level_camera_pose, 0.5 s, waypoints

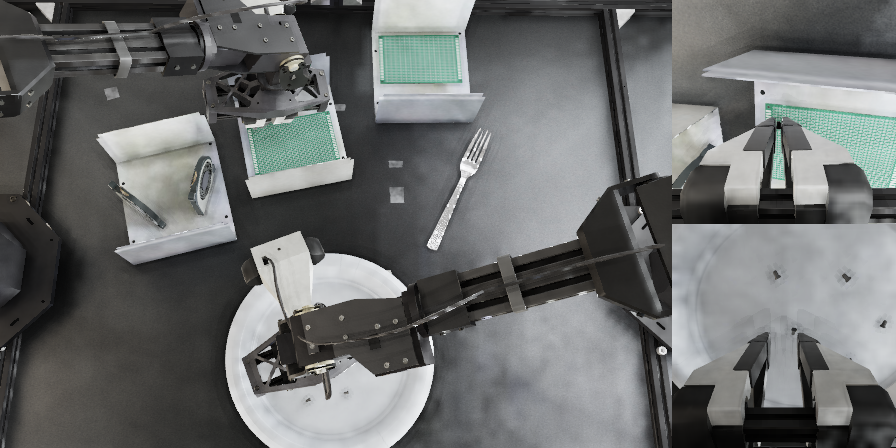R -20 760 58, -3 100 0, 93 2 38, 20. L -99 756 375, -24 97 5, 95 22 23, 3. Camera 788, 1 96 29, 100 -1 0
R495690265497600500593502538020 L475689344476597505595522523003

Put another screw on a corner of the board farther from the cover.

R497694265500600500592500538019 L474692343474596505594524523000
